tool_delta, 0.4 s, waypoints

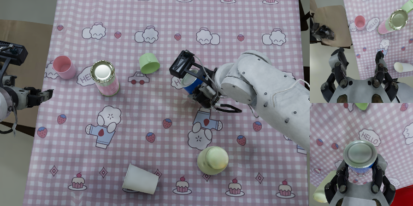R 126 836 290, -32 92 23, 55 -1 83, 71. L -312 722 244, 10 87 49, 98 0 -21, 86. Camera 924, 0 96 28, 100 0 0

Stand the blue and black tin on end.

R525469504482538531459 L500500500500500500501
